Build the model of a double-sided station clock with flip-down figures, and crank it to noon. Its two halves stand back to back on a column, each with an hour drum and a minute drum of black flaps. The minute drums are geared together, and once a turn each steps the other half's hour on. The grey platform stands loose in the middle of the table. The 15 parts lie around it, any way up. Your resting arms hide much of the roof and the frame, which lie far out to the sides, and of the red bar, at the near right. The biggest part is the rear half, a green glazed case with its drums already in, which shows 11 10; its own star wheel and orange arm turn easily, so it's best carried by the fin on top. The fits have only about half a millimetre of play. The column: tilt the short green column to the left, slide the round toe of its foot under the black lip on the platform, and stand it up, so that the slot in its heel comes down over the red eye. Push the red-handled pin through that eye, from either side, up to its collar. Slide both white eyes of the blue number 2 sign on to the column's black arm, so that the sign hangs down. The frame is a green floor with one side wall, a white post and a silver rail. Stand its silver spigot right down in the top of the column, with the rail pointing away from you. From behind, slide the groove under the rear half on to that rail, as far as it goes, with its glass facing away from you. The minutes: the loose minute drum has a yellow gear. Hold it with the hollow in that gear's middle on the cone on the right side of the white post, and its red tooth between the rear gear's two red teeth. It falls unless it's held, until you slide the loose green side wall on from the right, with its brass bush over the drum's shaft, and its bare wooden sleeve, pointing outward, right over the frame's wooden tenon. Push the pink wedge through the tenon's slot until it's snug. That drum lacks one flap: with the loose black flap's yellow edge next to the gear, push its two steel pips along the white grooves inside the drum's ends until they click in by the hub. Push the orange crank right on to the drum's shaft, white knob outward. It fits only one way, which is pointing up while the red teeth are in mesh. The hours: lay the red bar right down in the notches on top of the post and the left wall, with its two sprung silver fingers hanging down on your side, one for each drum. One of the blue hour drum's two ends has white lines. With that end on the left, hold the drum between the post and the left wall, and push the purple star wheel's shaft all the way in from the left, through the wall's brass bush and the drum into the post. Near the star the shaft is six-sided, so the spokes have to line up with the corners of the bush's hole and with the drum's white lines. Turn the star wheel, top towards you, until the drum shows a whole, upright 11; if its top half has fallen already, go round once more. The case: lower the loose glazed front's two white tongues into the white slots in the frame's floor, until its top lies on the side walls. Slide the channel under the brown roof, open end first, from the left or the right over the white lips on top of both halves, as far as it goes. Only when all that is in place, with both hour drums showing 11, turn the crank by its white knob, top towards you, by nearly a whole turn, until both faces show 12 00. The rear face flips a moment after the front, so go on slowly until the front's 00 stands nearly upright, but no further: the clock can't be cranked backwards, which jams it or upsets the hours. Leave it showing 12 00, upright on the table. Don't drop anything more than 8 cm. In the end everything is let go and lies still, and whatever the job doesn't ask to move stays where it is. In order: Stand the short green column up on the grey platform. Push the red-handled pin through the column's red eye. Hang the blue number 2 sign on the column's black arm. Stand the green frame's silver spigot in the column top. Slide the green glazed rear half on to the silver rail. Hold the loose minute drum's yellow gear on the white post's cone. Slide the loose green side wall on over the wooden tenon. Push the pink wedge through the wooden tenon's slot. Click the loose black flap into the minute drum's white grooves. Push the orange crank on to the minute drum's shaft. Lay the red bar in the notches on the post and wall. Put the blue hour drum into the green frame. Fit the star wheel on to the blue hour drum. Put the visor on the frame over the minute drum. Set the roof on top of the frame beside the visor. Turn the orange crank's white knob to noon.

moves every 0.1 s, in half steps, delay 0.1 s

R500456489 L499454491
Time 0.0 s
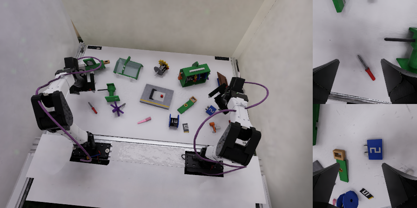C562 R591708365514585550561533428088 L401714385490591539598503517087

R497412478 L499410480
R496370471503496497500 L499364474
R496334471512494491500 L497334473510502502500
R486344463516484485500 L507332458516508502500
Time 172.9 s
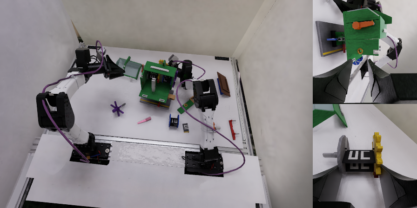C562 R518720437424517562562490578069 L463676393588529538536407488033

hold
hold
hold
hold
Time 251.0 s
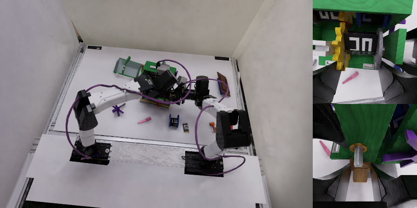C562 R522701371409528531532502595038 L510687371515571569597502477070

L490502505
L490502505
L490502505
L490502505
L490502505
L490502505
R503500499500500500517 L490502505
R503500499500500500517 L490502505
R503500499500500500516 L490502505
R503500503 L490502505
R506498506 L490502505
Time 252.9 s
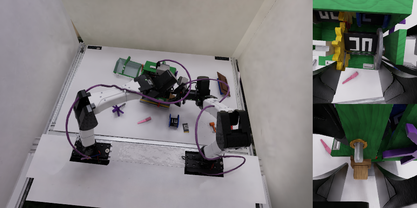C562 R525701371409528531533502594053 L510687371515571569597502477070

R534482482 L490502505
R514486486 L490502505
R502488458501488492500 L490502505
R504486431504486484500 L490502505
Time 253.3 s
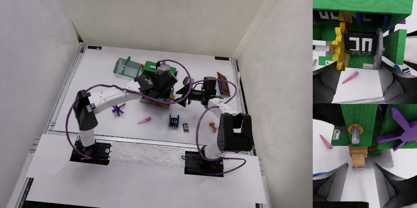C562 R531700369410529532534501594053 L510687371515571569597502477070

R506482407506482477500 L490500505
R506486425507486481500 L490502505
R503502420502486477500 L490502505
R501516415498488471500 L490502505
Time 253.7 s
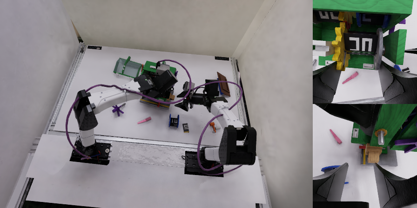C562 R531695359410533527526493596053 L510687371515571569597502477070

R497516401498486465500 L490500505
R486516397501488462480 L490502505
R478528396498492459480 L490500505
R475542404492498457485 L490502505
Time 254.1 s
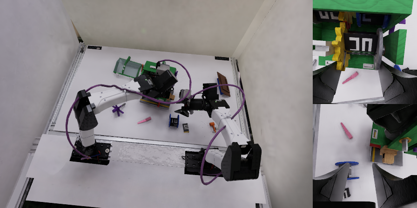C562 R528692347412543522516483597041 L510687371515571569597502477070

R469556414488506455500 L490502505
R466558430487514455500 L490502505
R462562440487520455500 L490502505
R462556452491526454500 L490502505
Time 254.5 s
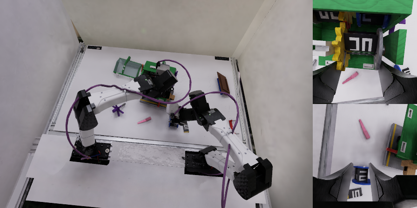C562 R519695331420558515503479598033 L510687371515571569597502477070

R462552465497530456500 L490502505
R459546472500530458500 L490502505
R454538481503528456500 L490502505
R445524487507524458500 L490502505
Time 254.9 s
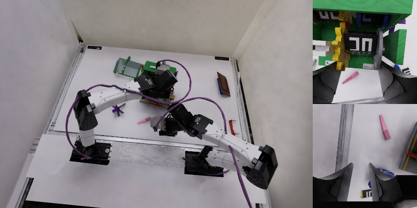C562 R511703319435575512497482598033 L510687371515571569597502477070

R449508494508520467500 L490502505501496504490
R451514495505514463500 L490502505
R454522492500508458500 L490502505
R452530508501498451500 L490500505
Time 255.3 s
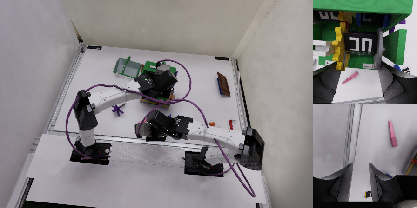C562 R500705315449585512493482598033 L510687371515571569597502477070

R456536522499492449500 L490500505
R473538552499490449500 L490502505
R483538570501484451500 L490500505
R498534570502484458500 L490500505
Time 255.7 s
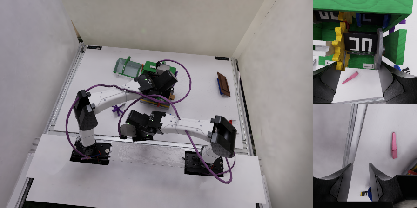C562 R489710317467594507484487598033 L510687371515571569597502477070

R505534574502482458500 L490500505
R505532568502480460500 L490502505
R501530568502480460500 L490502505
R512524549503486469500 L490500505
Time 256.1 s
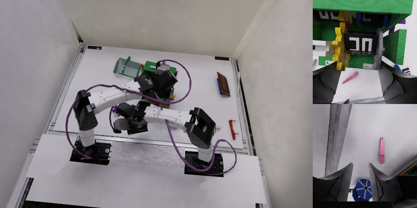C562 R484714328481598504474491596033 L510687371515571569597502477070

R525514524502492475500 L490502505
R531506507502496482500 L490502505
R526500505503498486500 L490500505
R521500507504500489500 L490502505
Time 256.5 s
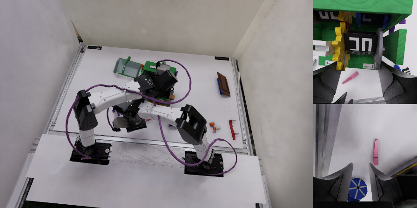C562 R484717332488599502469494595033 L510687371515571569597502477070

R518500509504500489500 L490500505
R514500509503500491500 L490500505
R510502508503500492500 L490502505
R507506505 L490500505
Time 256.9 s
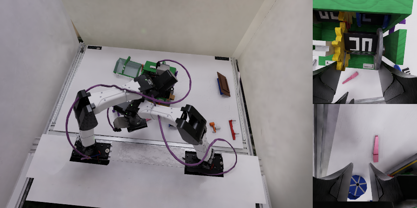C562 R486716332491600504469494595033 L510687371515571569597502477070

R506508502 L490502505
R502506501 L490500505
L490500505
L490500505
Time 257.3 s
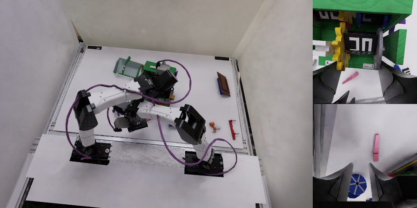C562 R487717333494600504468494595033 L510687371515571569597502477070

L490500505
L490500505
L490502505
L490500505
L490500505
L490500505
L490500505
L490500505
L490502505
L490500505
L490500505
L490500505
R499508497 L495500502501498503490
R498516495 L501500498500500500490
R497524490
R500532487
R505530487
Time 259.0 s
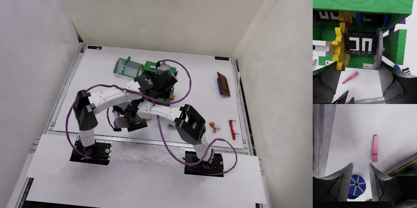C562 R486717333493600505469493595033 L510687371515571569597502477070

R507526488
R503516491 L498500499500500500514
R504516489 L498500499500500500509
R506516489 L500500500500500500509
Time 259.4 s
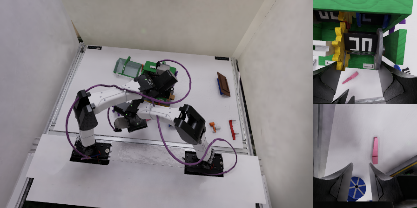C562 R486719333492600505469493595033 L509687371515571569597502477075

R507516488 L505498498
R506514489 L505496498
R503508491 L505496498
R499502496 L505498498
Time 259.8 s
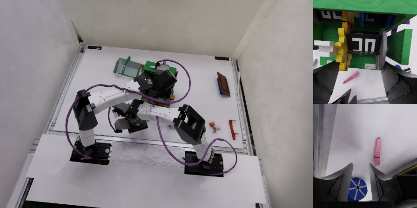C562 R487721332494600504469494595033 L509687371514571569597502477080

L505498498
L505474493
L502452488
L501430485
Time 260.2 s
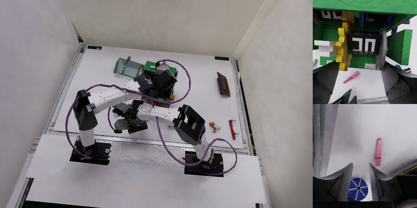C562 R487721332493600504469494595033 L509687371514571569597503477080

L502418484
L502412482
L500412481
L509432480
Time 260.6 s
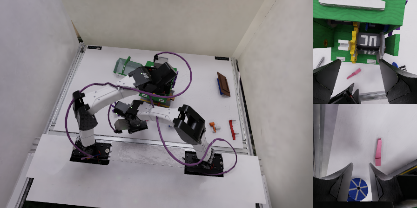C562 R487721332493600504469494595033 L507672371514569571598502479080

R492498529498496493500 L509460486492504504460
R484496556497492484500 L503484491489506507460
R475494582495488477500 L499484497489506507468
R485488571499488480500 L505490498490506503495
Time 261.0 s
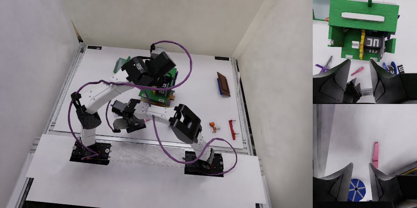C562 R483722335496600503468496595033 L503660371512568573598503481040

R510482542497490484500 L495486507494506500500
R524478511498490489500 L484488515496506501500
R520474503498492493500 L477484523498506499500
R509476505501494498500 L470470530501510496500
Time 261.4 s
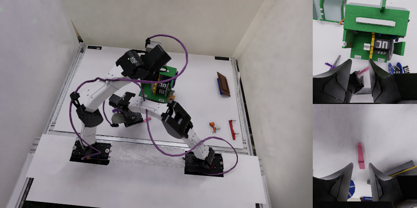C562 R483723342503600502466500594033 L496656375507568573598508483036

R504476508 L469458527503514492500
R501476509 L473454522503518491500
R501478509 L498466512502520490500
R500482506 L514480509501526492500
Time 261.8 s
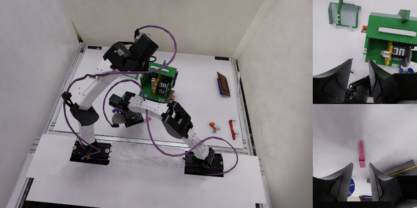C562 R483722342504600501464500593033 L484650381503566575598512486036

R501488503 L526492509499530491500
R499490502 L527494514500530489500
R497490501 L527486514503528486500
R497490501 L535480510504526482500
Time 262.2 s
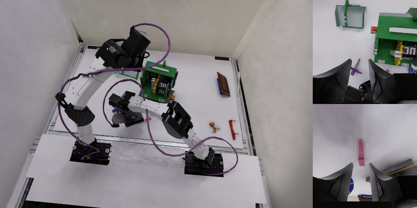C562 R483722342504600502463500593033 L478649384503566575597517481036

R497490501 L542482509504526482500
R497492501 L545484510504524482500
R497492501 L545490510502524484500
R498494499 L545490510502524484500
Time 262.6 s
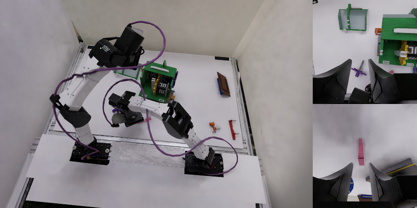C562 R483721342504600502463500593033 L475647385505565576596519477036

R500498500 L546490508502522482500
L549488505502520482500
L552488502503518480500
L557488501503518480500
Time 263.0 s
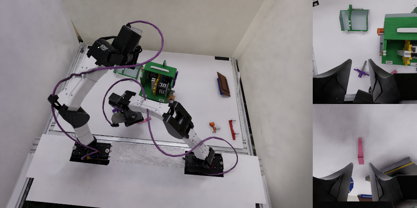C562 R483720342503600502463499593033 L473647386506565575595520475036

L557490501503516480500
L555490501501516479500
L555490501501516479500
L551492499500514481500
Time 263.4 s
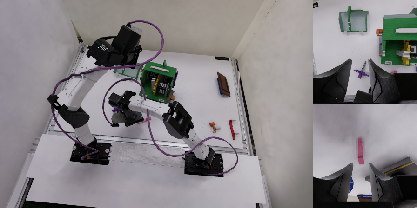C562 R483720342503600502463499593033 L474647387508565576595519473036

L543492499501512485500
L532496499500510489500
L522498499500506494500
L510500502
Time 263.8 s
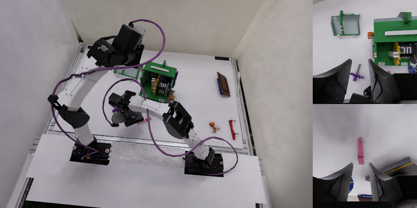C562 R483720342503600502463499593033 L479646386517564575594513468036

hold
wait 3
R503512499499500497500
R505524498498498495500
R505534498
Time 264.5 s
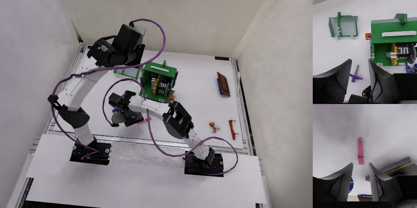C562 R483720342503600502463499593033 L480646387519563575594511467036

R504542499
R499538502
R494540504
R492540505
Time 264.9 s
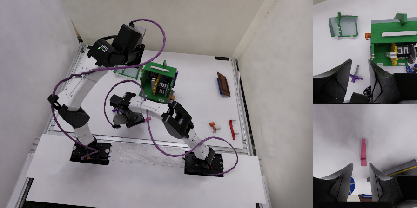C562 R485723341505600501463501593033 L480646386519563575594511467036

R492542505
R494538506
R492538505
R494542504
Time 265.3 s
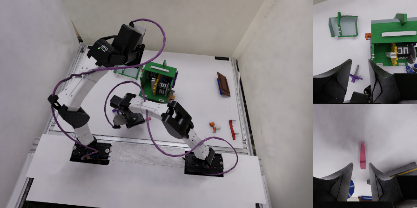C562 R484725341504600502463500593033 L480646387519563575594511467036

R497546503
R497546503
R497542503
R496538505
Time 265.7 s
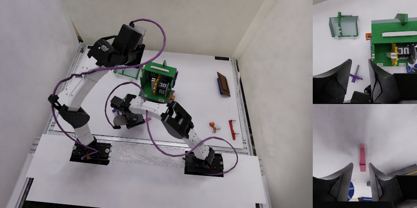C562 R484727341504600502463500593033 L480646387518563575594512468036

R497536503
R497534503
R499534502
R499534502
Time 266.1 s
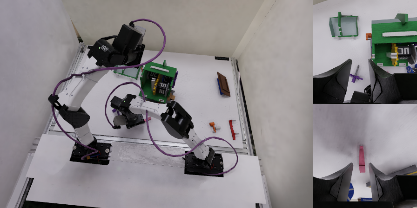C562 R484727342503600502463499593033 L480646387518563575594512468036

R499532502
R502524501
R500512500
hold
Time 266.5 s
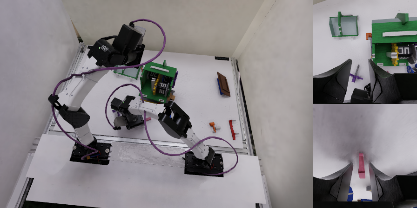C562 R484731342505600501463501593033 L480646387518564575594512468036

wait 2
R497496503
R492494504
R492494504
R492494504
R492494504
R492494504
R495494502
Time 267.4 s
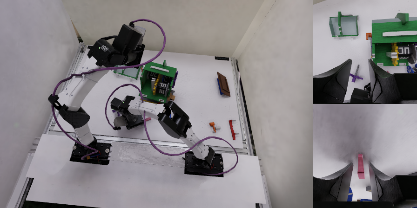C562 R483731342505600501462501593033 L480646387518564575594512468036

R498494499
R501494498
R500494500
R501496498
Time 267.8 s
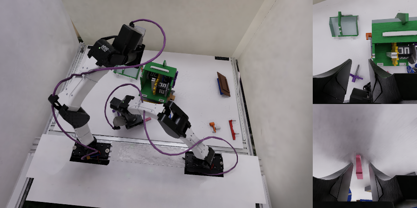C562 R482731343505600502462500593033 L480646387518564575594512468036

R501496498
hold
hold
R500498500500500500467
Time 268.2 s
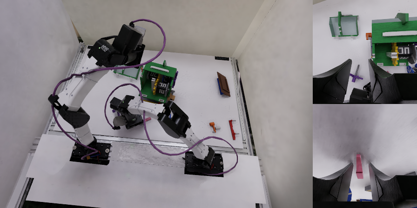C562 R483731343505600502462500593033 L480646387518564575594512468036

R500498500500500500467
R498498499499500502480
R498498499501500503491
R500498500500500500490
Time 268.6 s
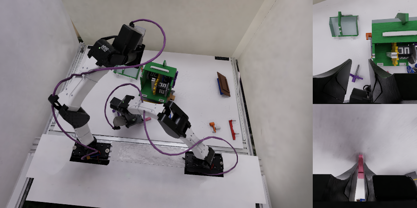C562 R483731343505600502462501593010 L480646387518564575594512468036

R500498500502500501491
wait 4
R504470499
R504440499500502500491
R518414504502508507491
R527394508505514517491
R541386510505520521491
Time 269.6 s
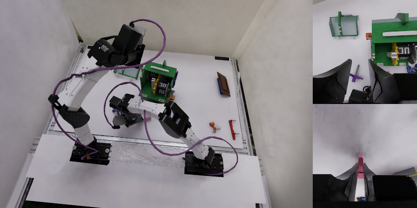C562 R483726343505600502463500593010 L480646387518564575594512468036

R554390511505524523490
R555408507503528522491
R557424501499528521490
R540450495496522518491
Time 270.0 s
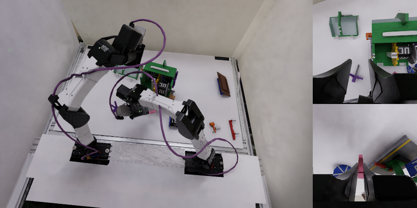C562 R491709346494600507472491596010 L480646387518564575594512468036

R537446496495522519491
R539442497496522522490
R547432498498526525491
R537440496499522521490
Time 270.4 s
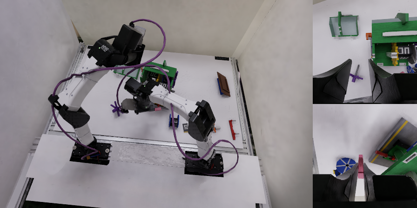C562 R497700348487599509483488598010 L480646387518564575594512468036

R537438498499522521490
R537442496496522522490
R545438499494524523491
R539446499495522519491
